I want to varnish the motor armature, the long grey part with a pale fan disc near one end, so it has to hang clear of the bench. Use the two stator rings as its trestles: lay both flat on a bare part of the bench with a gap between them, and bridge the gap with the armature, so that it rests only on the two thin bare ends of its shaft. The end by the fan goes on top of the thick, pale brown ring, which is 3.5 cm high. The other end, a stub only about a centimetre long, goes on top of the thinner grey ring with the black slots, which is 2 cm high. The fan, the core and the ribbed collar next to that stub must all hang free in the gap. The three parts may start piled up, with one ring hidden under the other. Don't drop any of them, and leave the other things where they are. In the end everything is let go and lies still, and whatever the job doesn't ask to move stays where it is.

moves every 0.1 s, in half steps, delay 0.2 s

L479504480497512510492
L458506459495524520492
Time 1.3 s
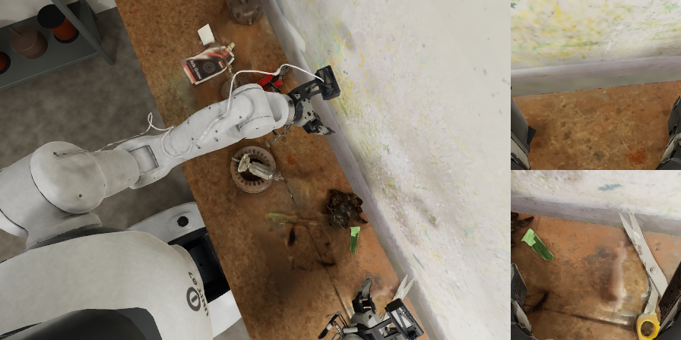C579 R583686204569554548557500418121e481683135 L550685326577558525531500405120e431676288

L433504442496534531483
L419506430496542538487
L414506426500544540479
L415504429503544539485e463438606
L419506424505546538479e455394649
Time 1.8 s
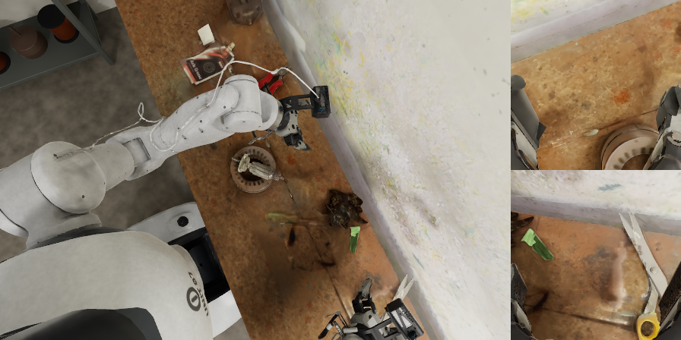C579 R583686204569554548557500418121e481683135 L533688309560580499500499400097e427670297

L411516436515546541486
L419532435513540536486
L426544438513534529492e498434553
L448546456509522518495e497456532
L469538473506512510500
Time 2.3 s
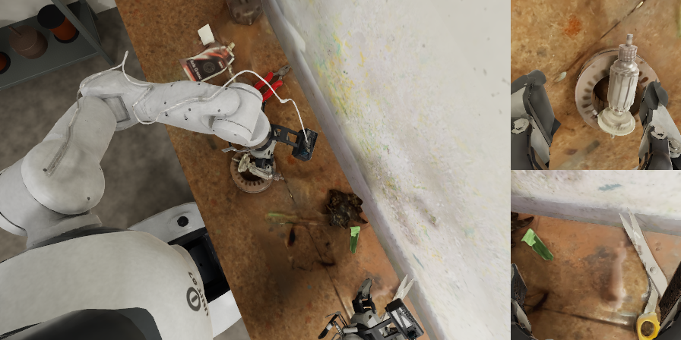C579 R583686204569554548557500418121e481683135 L513694291530595488465499406071e421653318

L486520488503504504500
L496506494
L498502499
Le502492505
hold
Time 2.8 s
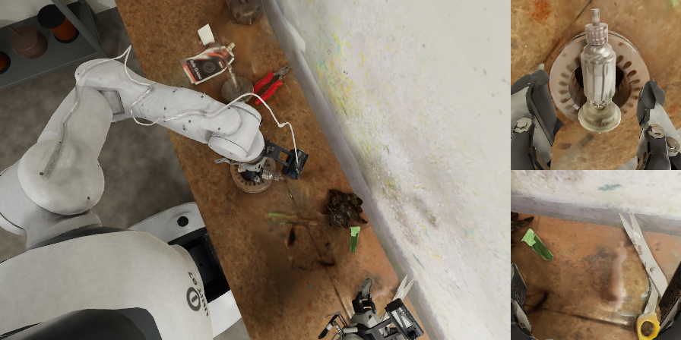C579 R583686204569554548557500418121e481683135 L509698288526596489460500408070e421649321

hold
hold
hold
L496518500498498499500
L489536499498496499500
L484554501
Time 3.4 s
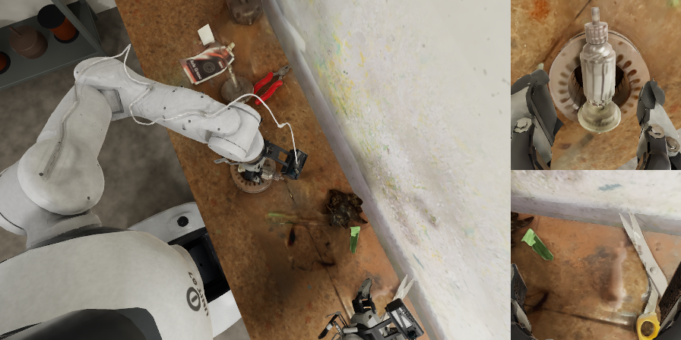C579 R583686204569554548557500418121e481683135 L509699287527596488461500408070e420648322

L488560501e491484509
L493548501e498480513
L496532504
L499514502
L499506502
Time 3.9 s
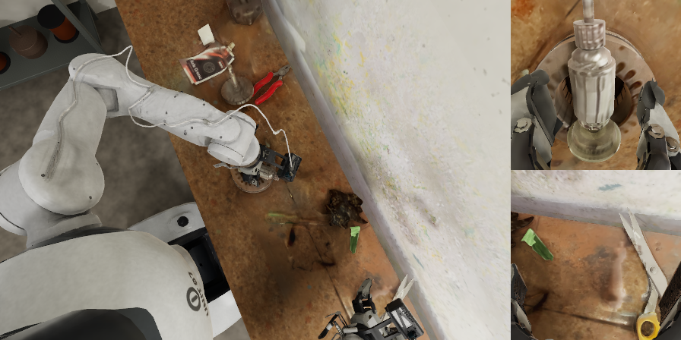C579 R583686204569554548557500418121e481683135 L507710287526596488462499408070e418647323

hold
hold
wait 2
L500502500500498500460
L500502500501498498460
L498502499500500500460
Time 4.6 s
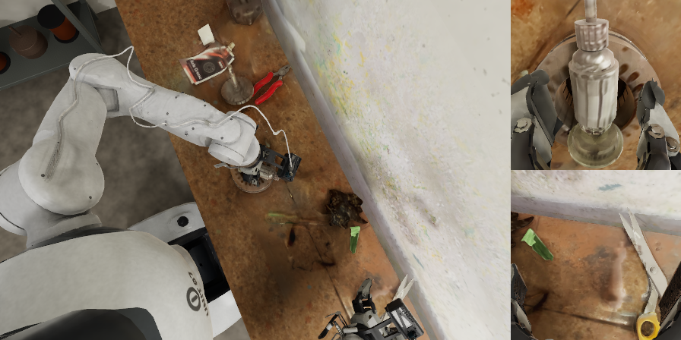C579 R583686204569554548557500418121e481683135 L507711288526596489462499407058e418647323

L496500498500500500461
L498500499500500500461
L498500499500500500461
L498478499
L498456499
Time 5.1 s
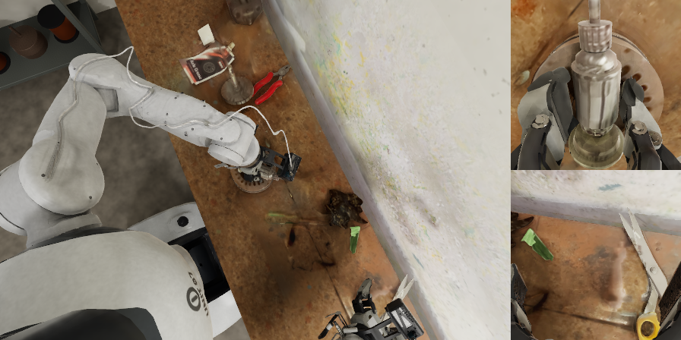C579 R583686204569554548557500418121e481683135 L508711288527596489463500407039e417645323

L484440510500530500490
L474432525502558496490e478426536
L464454540503572495490e471420532
L458478539504578496490
L451494536503580499490
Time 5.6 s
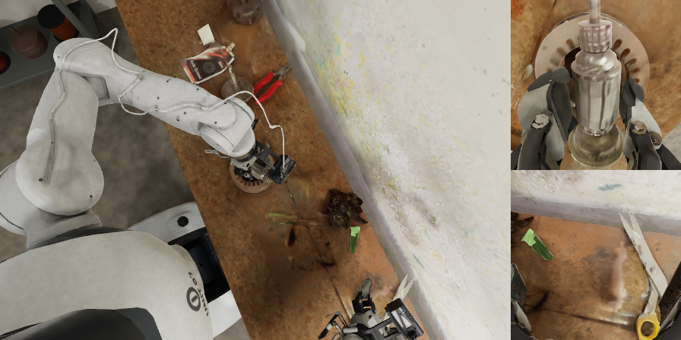C579 R583686204569554548557500418121e481683135 L501700290520596479432499427039e414637327

L453494537503580499490
L454496547504570497490
L474496525501544498490
L457492537503562499490e558288522
L460492540503552499490e550314512
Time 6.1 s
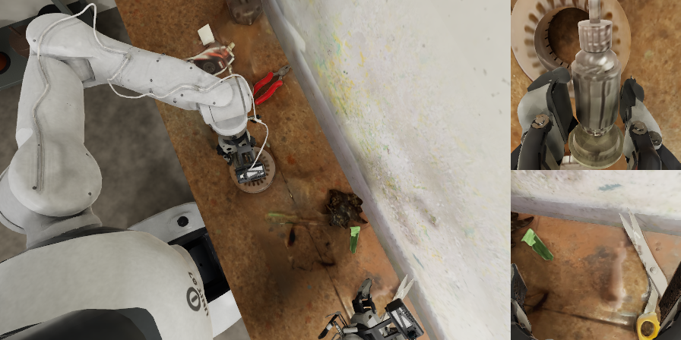C579 R583686204569554548557500418121e481683135 L492700293506596471403499476039e413623331

L433490558504576502490e551306501
L410488578505600503490e542320492
L387486598508620506490e532330485
L364484611511632510490e527342478
L362482606513624515490e522360473
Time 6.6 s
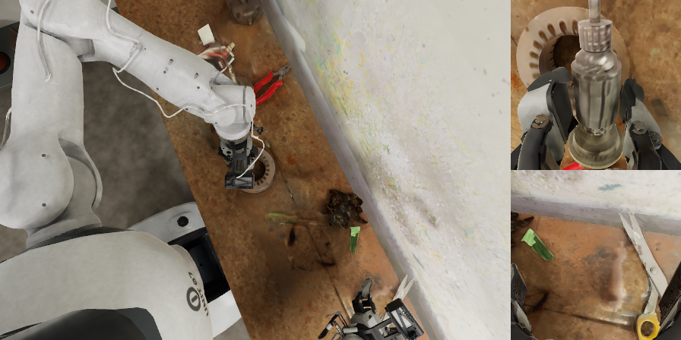C579 R583686204569554548557500418121e481683135 L492702291503595469401507513039e422604333

L364482598513610518490e521380472
L388482581513578520490e512412477
L432484556510540516490e504450484
L486490520503510504490
L507494504
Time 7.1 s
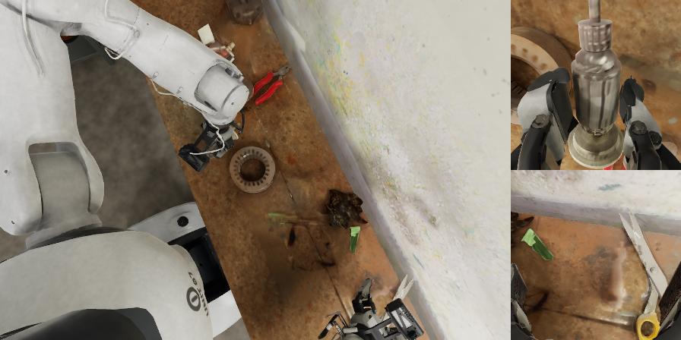C579 R583686204569554548557500418121e481683135 L473700305480596480425499567039e426587330

L504496504
L505496503
L504498502
L504498502
L504498502
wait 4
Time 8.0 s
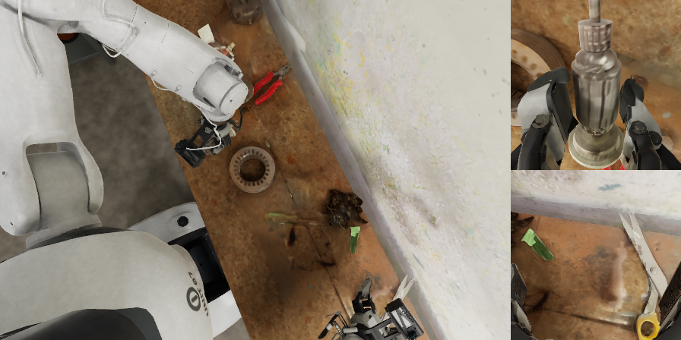C579 R583686204569554548557500418121e482683135 L473699305481596479426500567039e426585330

R481502524496492504495
R463506548493486510495
R440504580488478514489
R427504598485472517491
R421502608484470519487
R423504605482472518491
R424504607483470516487e581484543
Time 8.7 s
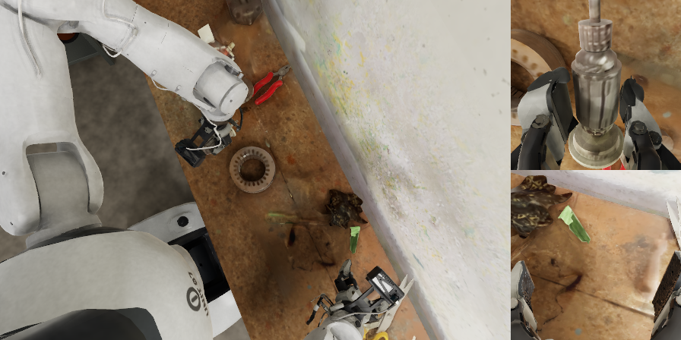C579 R568689222551569552572500430106e493682141 L474699305481596479426500567039e426585330

R424506607481470515491e672432483
R429508598477470511487
R439510586470470505491
R432506596474470507487e622398579
R437504596475470505491
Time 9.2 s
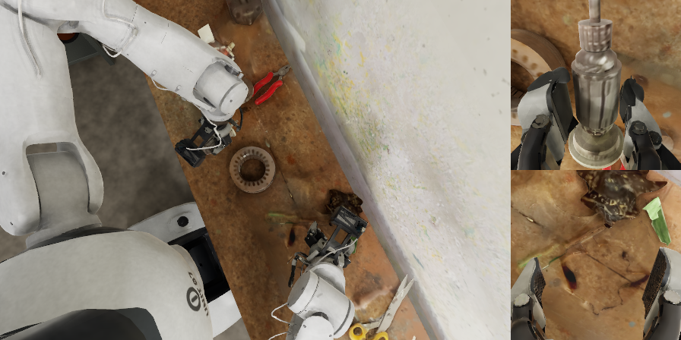C579 R549691246527583550585503448089e518672148 L474699305481596479426500567039e426585330

R432502600477470506487
R427504602476470508491e526420631
R429508601475470505487e504422636
R432508600475472501491
R434526592477474502491
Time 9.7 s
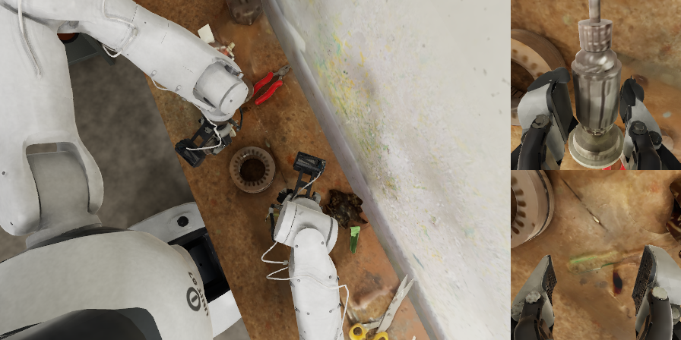C579 R528694273506594533597503474068e532651177 L474699305481596479426500567039e426585330

R433542585476476504495
R455548558483486503500e446460587
R471540537491492500500e464464554
R501522512496496496500
R501506503
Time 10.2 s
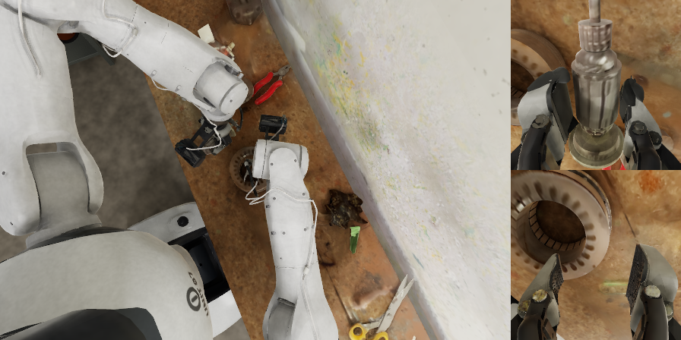C579 R515703290499598518600502491059e523641201 L474699305481596479426500567039e426585330

hold
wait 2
R498516499
R497532496
R497548492
R499554493e496506500
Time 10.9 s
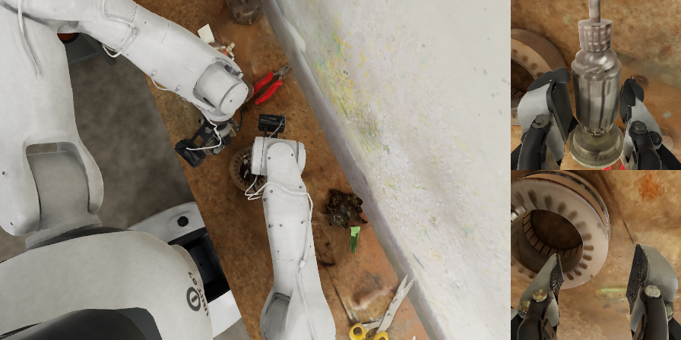C579 R514706291500598518600501492059e521640203 L474699305481596479426500567039e426585330

R501554494e496502503
R507550495
R502536496
R497528496
R498514499
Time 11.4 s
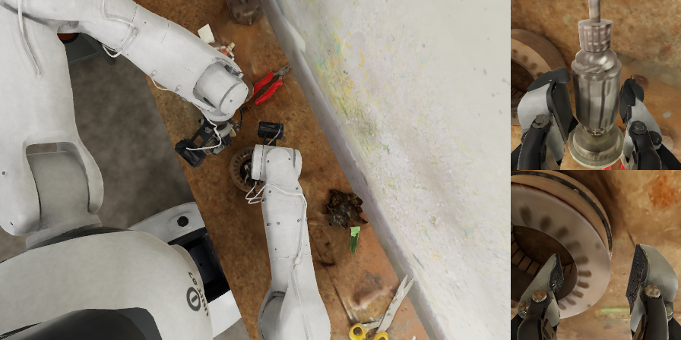C579 R515717290500598518600501492059e520642203 L474699305481596479426500567039e426585330

R498506499
hold
hold
hold
R500502500500500500460
R500500500500500500460
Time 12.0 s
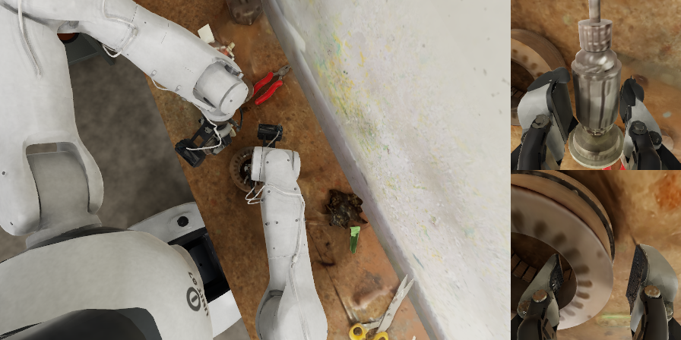C579 R515719290500598517600501492059e519643203 L474699305481596479426500567039e426585330

R500500500500500500460
R500500500500500500470
R500500500500500500470
R500500500500500500470
R500482500
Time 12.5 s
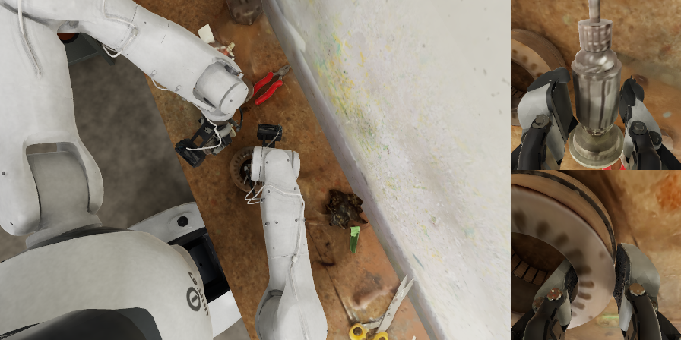C579 R514719290500598517600502492032e519643203 L474699305481596479426500567039e426585330

R500464500
R513448482
R524438470
R541458440
R551478425e575478421
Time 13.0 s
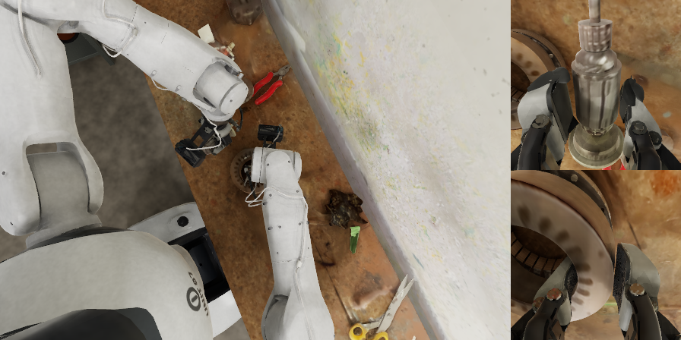C579 R517713285500599516600501492032e525641198 L474699305481596479426500567039e426585330

R554490410e572476413
R561488410
R560488411
R554488413
R554488413
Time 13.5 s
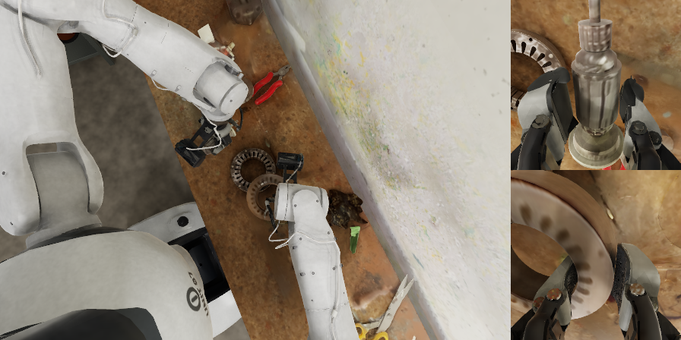C579 R530712262500599516600501492032e540638177 L474699305481596479426500567039e426585330

R554488413e530470408
R557488412e525466410
R560486411
R556500419
R547514427
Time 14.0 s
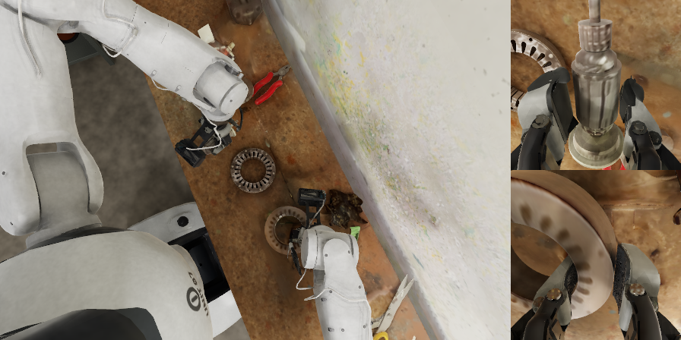C579 R543711239500599516600502492032e546635156 L474699305481596479426500567039e426585330

R529538459
R510556485
R499546502
R497530505
R496520504
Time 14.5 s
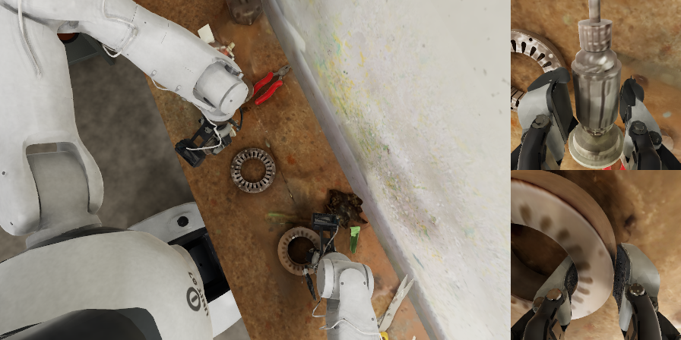C579 R550721229501599517600501491032e546636145 L474699305481596479426500567039e426585330

R494516504
R493508501
R492506503
R492506503
R492506503
